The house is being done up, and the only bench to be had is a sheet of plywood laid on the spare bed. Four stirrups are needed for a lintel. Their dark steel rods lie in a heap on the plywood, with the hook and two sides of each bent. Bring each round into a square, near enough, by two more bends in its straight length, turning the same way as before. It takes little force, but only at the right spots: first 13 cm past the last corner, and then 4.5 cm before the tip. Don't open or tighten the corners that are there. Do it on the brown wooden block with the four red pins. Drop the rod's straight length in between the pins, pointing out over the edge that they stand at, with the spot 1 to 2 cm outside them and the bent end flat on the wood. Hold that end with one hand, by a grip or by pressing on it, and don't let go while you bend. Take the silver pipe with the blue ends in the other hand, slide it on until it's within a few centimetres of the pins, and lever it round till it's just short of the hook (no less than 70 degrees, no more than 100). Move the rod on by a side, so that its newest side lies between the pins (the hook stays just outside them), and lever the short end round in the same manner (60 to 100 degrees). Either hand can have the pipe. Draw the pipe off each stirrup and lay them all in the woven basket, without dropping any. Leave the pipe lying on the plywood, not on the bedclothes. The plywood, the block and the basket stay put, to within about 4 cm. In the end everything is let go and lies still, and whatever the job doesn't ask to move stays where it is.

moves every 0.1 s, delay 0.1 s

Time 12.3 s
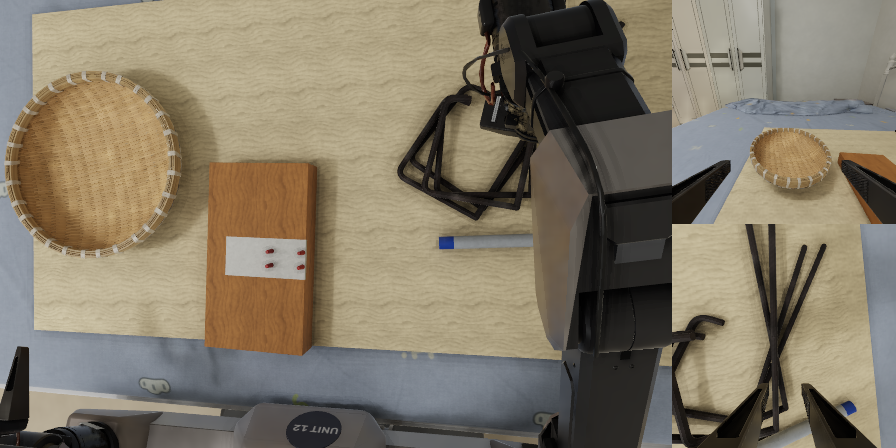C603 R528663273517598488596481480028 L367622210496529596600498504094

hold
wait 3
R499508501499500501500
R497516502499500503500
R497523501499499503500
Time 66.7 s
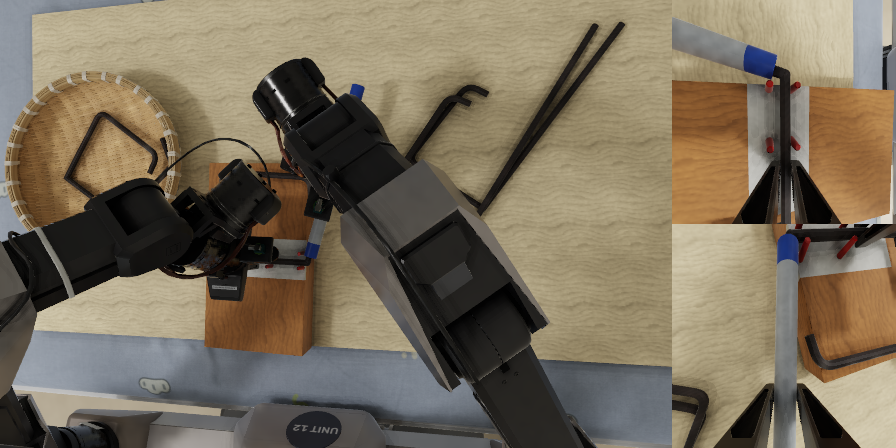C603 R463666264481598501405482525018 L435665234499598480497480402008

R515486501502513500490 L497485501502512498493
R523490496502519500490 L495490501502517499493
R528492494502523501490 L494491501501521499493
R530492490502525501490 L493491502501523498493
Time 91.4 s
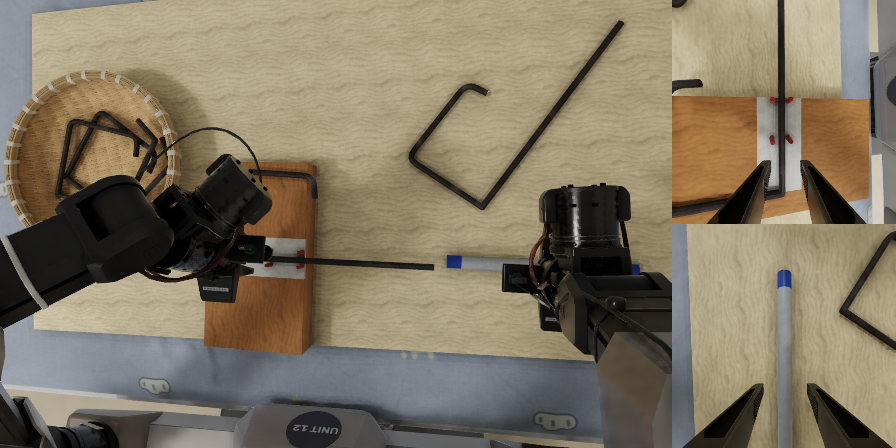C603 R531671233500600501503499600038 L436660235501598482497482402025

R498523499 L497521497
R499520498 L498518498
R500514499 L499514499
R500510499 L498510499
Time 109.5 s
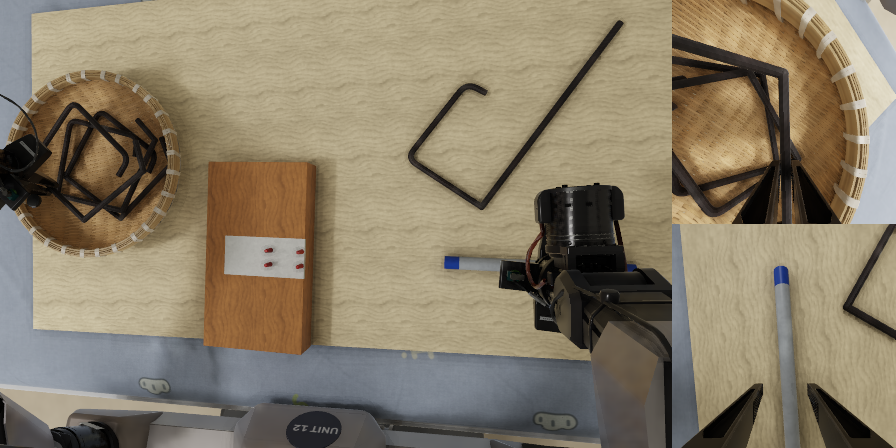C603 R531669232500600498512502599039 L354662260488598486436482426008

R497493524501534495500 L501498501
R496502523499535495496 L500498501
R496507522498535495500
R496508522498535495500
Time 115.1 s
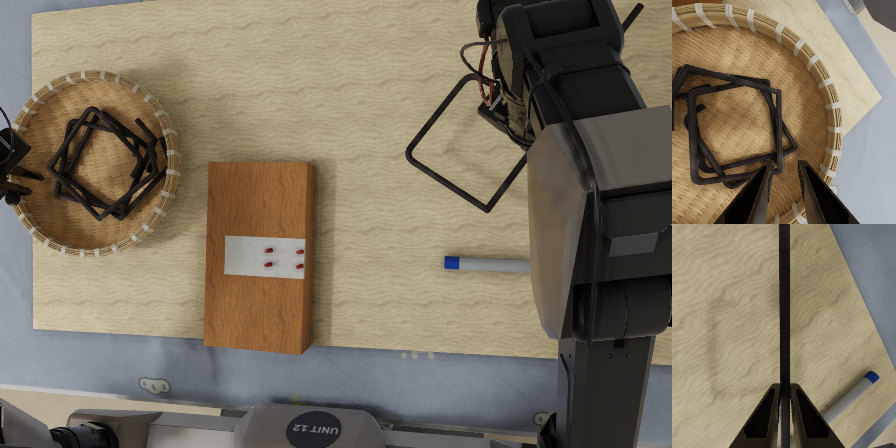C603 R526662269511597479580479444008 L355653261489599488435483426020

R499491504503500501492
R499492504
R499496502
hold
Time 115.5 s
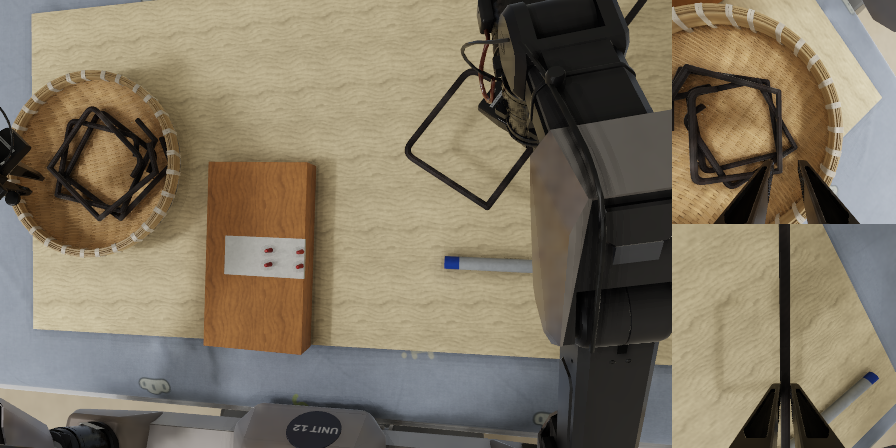C603 R526660270511598482580481443008 L355653261489599488435483426020

hold
hold
hold
R495498498500502500492
R490497496500504500492
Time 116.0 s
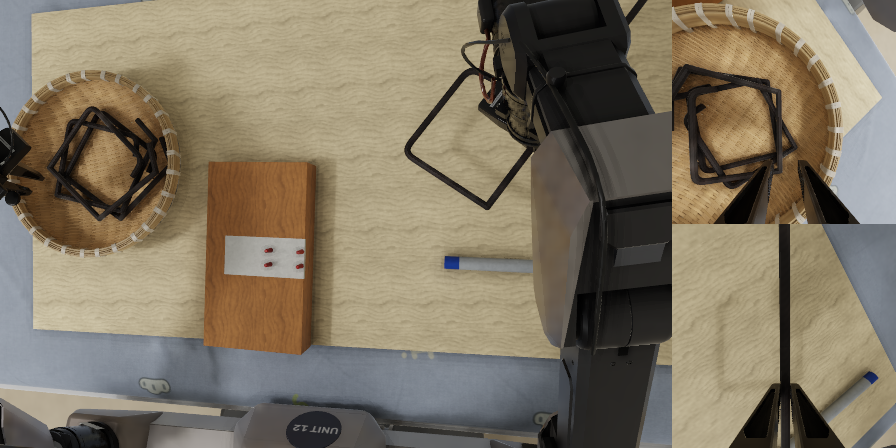C603 R525660270510598482579481441008 L355653261489599488435483426020

R481495491500506500492
R473493488500507500492
R463493484500509500492
R457494482500512501492
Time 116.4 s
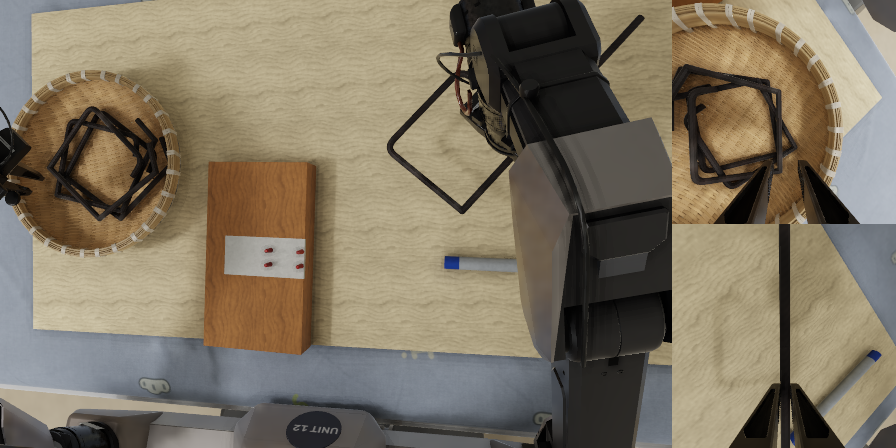C603 R516658266509598481570480431008 L355653261489599488435483426020

R448497477499514501492
R443499475500516500492
R439500473500516501492
R438500472500516501492
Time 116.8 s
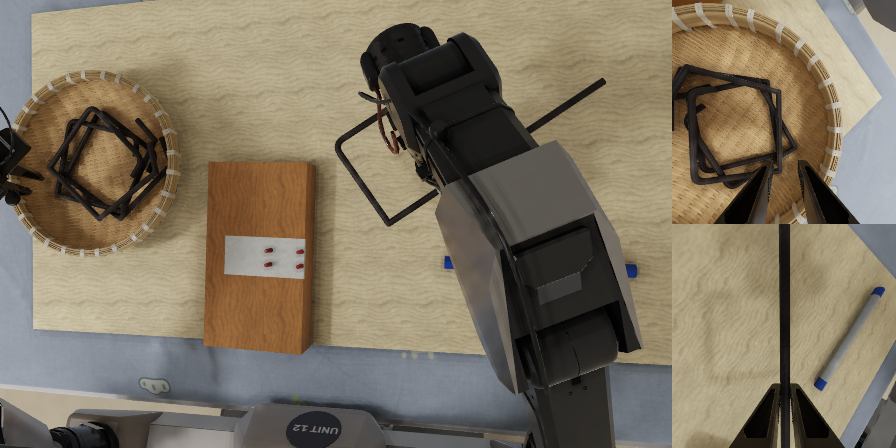C603 R498657258505598479552480417008 L355653261489599488435483426020

R438500472500516501492
R437502472499516501492
R438503473499516501492
R440504474500516500492
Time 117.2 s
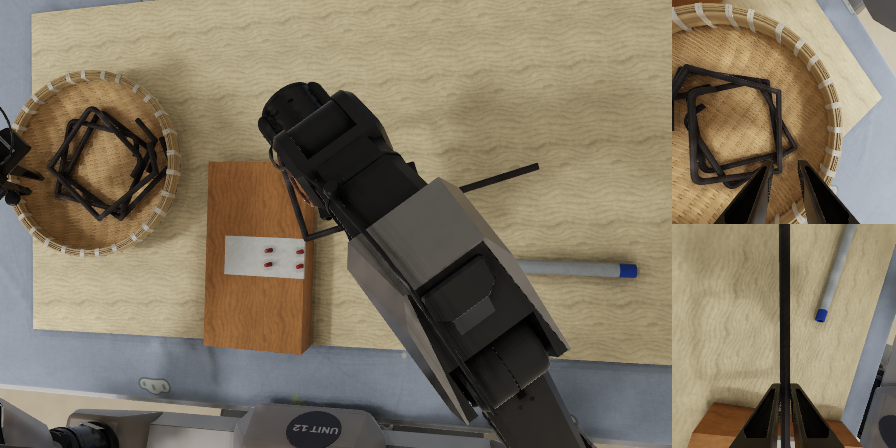C603 R474657247498598479526481405008 L355653261489599488435483426020

R447506476500513500492
R452507478500511500492
R462509483500510500492
R468509485499507500492
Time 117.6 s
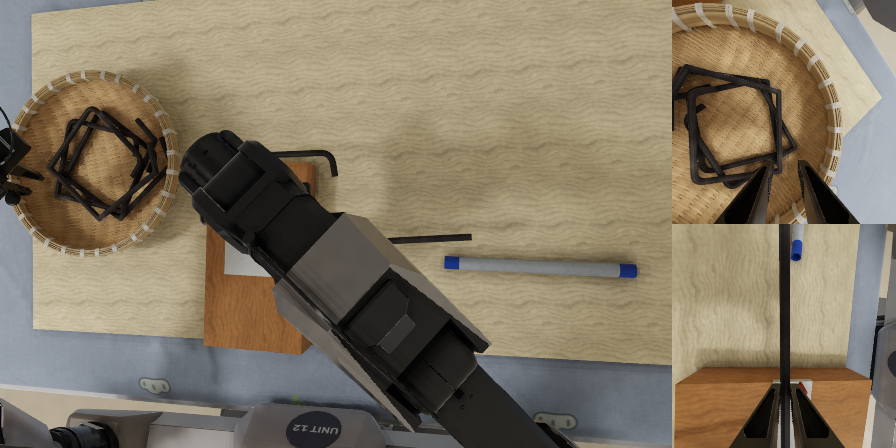C603 R453658238493598481503481402008 L355653261489599488435483426020

R478508489499505500492
R484507492500503500492
R491504495
R495502498
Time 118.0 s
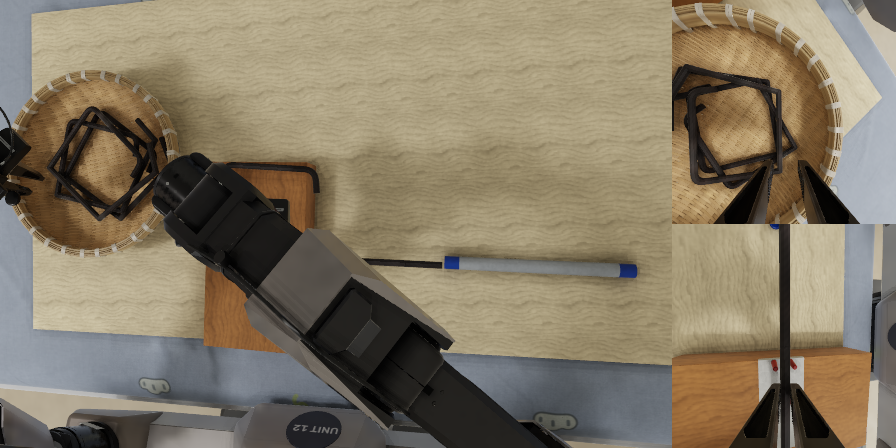C603 R447660235492598480497480402008 L355653261489599488435483426020

R498501499
R498501499
R498501499
R499501499
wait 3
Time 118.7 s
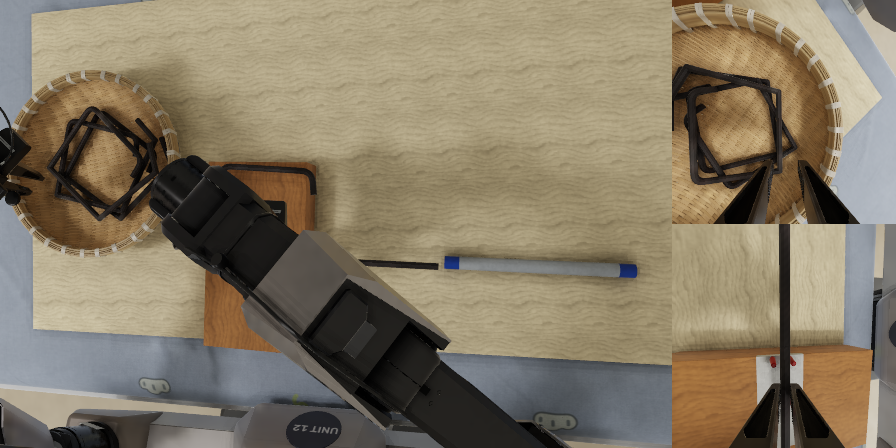C603 R447660234492598481498480402008 L355653261489599488435483426020

hold
R499503500
R498505500
R498509499
R499511499
R501513499
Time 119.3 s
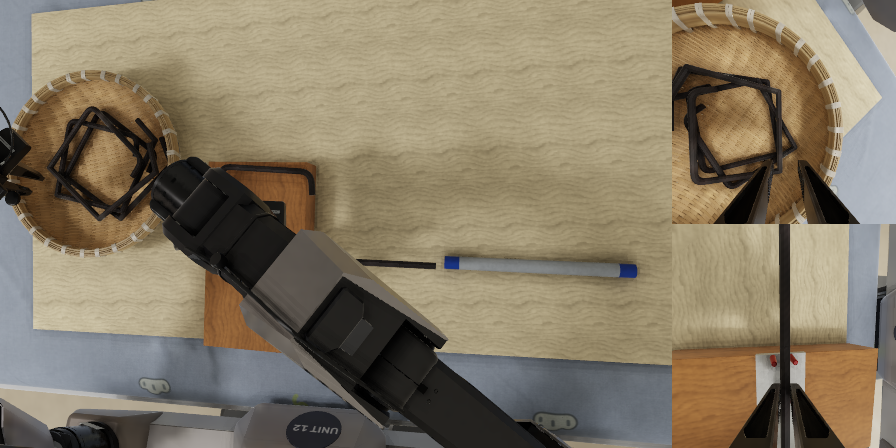C603 R446662234492598481498481402008 L355653261489599488435483426020

R501514500
R502511501
R502509501
R502504501500500500519
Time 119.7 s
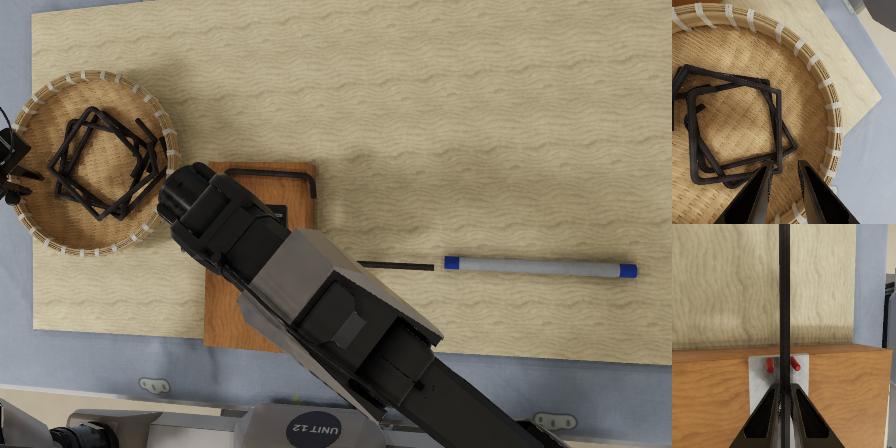C603 R445667233492598481498481402008 L355653261489599488435483426020

R502501501500500499519
R502498501499500499513
R502498501
R502488501
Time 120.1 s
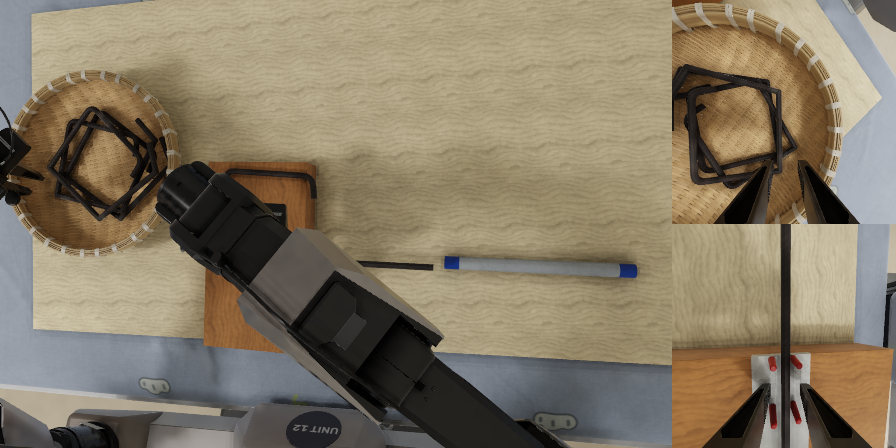C603 R445665234491598482498481402025 L355653261489599488435483426020

R503478500
R509478501501493501500
R514482500502486502500
R528490498503477501500
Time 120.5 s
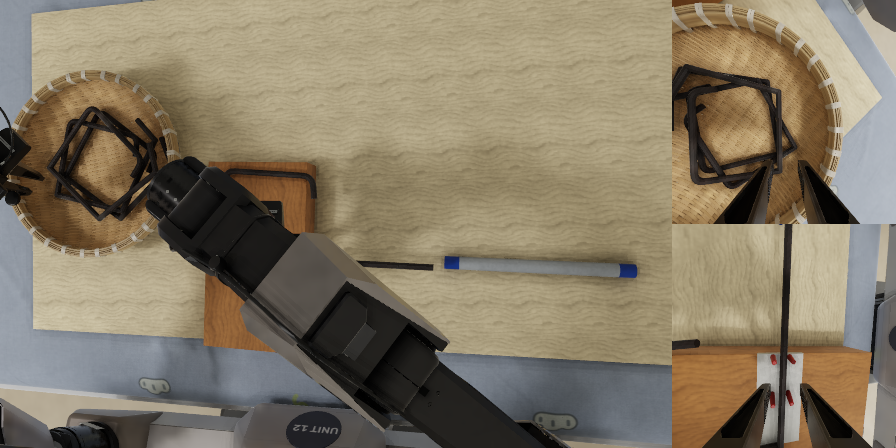C603 R448658234493598481508482402025 L355653261489599488435483426020

R537496499505469501500
R544498498505466500507
R546498500504466501507
R546498500504467501507
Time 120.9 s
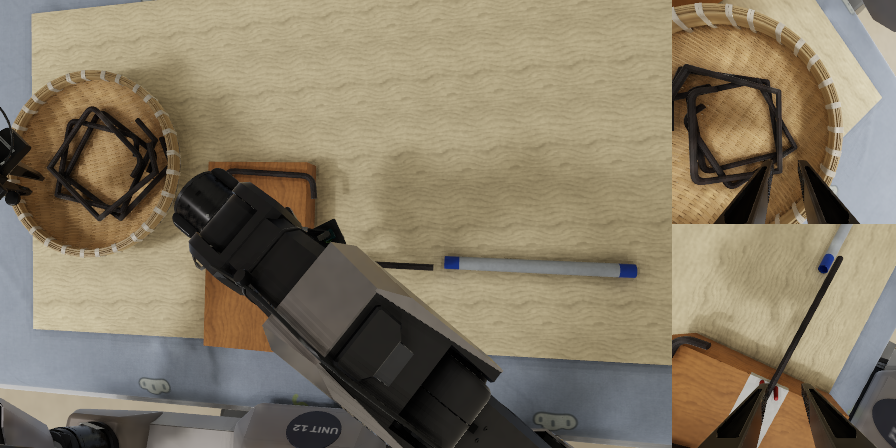C603 R462657233498599486557490418031 L355653261489599488435483426020

R546498500505467501500
R545498499505466501505
R546498498505466501500
R545500498504467501500 L512500496500497500500
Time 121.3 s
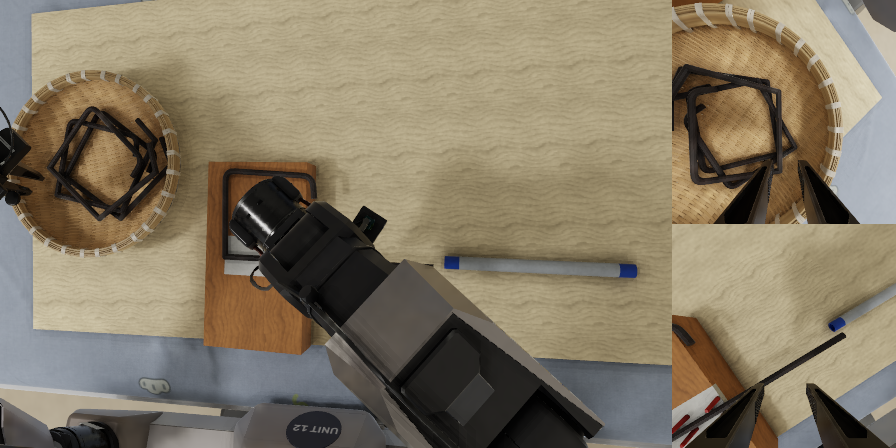C603 R478658233501600493591496459038 L355653261489599488435483426020

R544500498504467501500 L523500492500494500500
R543502499503467501500 L541500486499492500500
R543503498502466501500 L552499484500490500500
R541504498501467501500 L562499481500490499500
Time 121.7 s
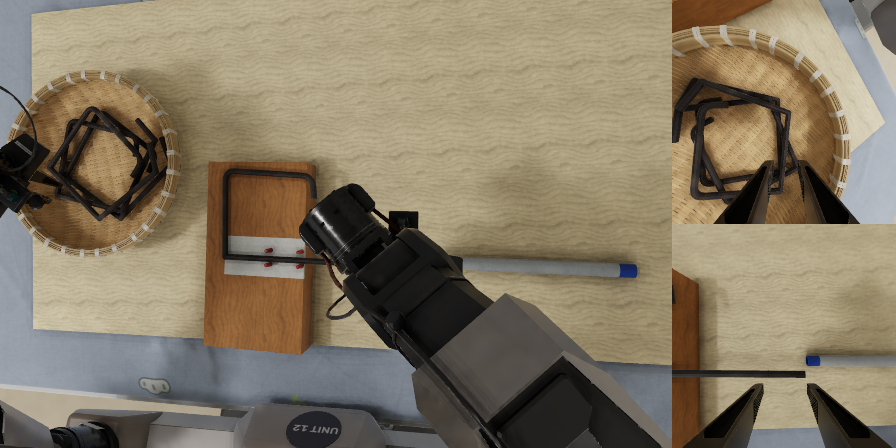C603 R492658233501600498600499506038 L365654257490598485446482418020

R540505497501467500500 L564499479500489500500
R539507497501467500500 L565500479500489500500
R538508497500467499500 L565500479500489499500
R538508497499467499500 L565501479499489499505
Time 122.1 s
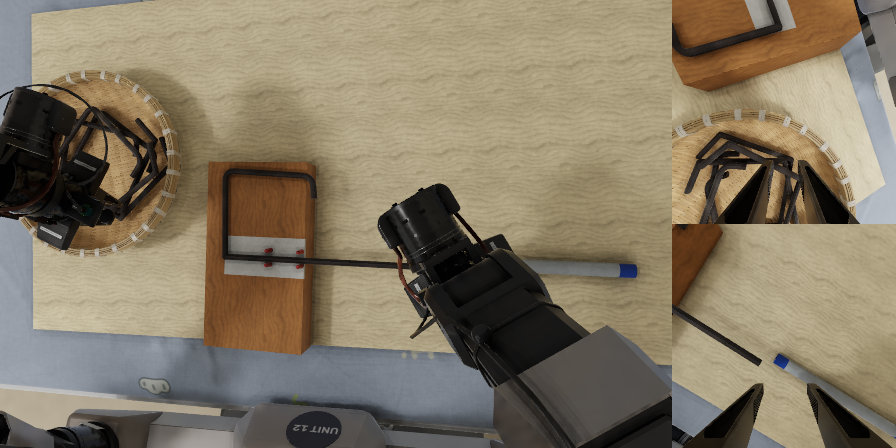C603 R506660233500600500582500557038 L390654250493598484464482408020

R538508497499467499500 L565501478499489499505
R538509497500467499500 L565503478499489500500
R538509496499467499500 L564504478499489500500
R535508496499471499500 L559506480499491500500
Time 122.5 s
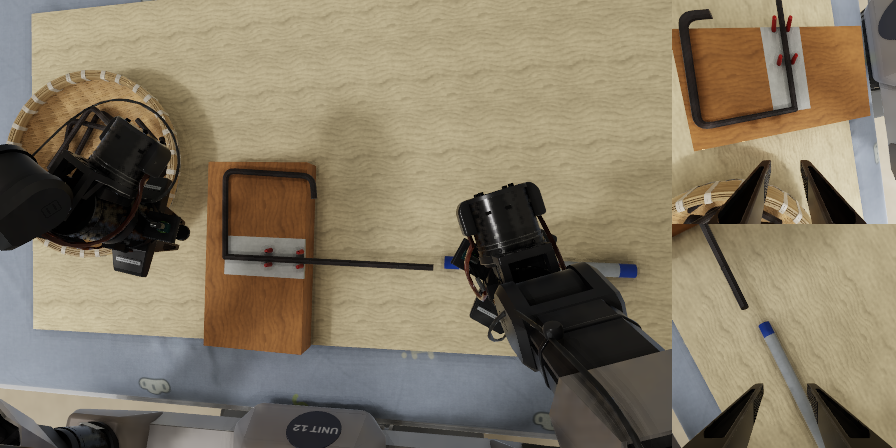C603 R521664232500600500534500594038 L418654241498598482487482402025

R532508497499474499500 L553507481499492500500
R524506497499481500500 L539507486499494500500
R517505497499489500500 L527506490499497500500
R510503497499496500500 L512503495
